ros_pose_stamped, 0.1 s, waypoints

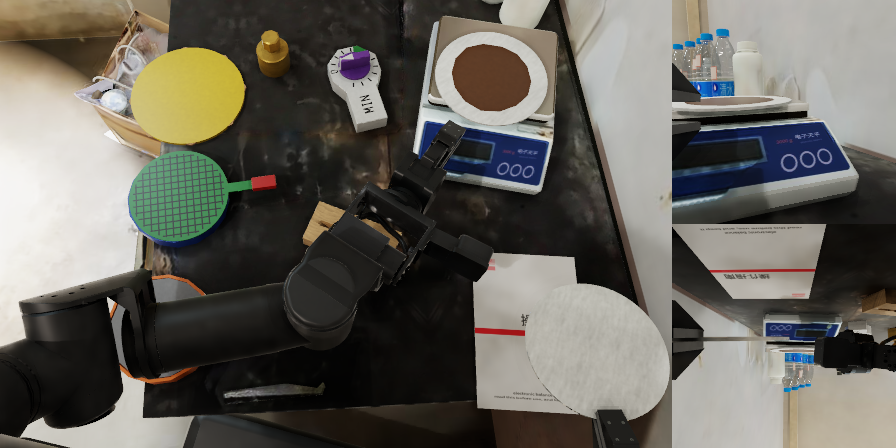R 230 -334 112, 96 25 -16, 15 4 99, 3. L 548 -111 84, 93 -33 -15, -14 5 -99, 16. Camera 155 -53 719, 35 9 -93, 25 -97 0
right_pose: {position: {x: 0.2299, y: -0.3342, z: 0.1116}, orientation: {x: 0.466, y: 0.601, z: 0.515, w: 0.396}}
right_gripper: {position: 0.0028}
left_pose: {position: {x: 0.5483, y: -0.1108, z: 0.0841}, orientation: {x: -0.437, y: 0.620, z: -0.531, w: 0.377}}
left_gripper: {position: 0.0158}

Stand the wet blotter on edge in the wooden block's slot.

right_pose: {position: {x: 0.2301, y: -0.3347, z: 0.1115}, orientation: {x: 0.468, y: 0.599, z: 0.515, w: 0.396}}
right_gripper: {position: 0.0000}
left_pose: {position: {x: 0.5592, y: -0.1131, z: 0.0841}, orientation: {x: -0.438, y: 0.620, z: -0.532, w: 0.375}}
left_gripper: {position: 0.0156}
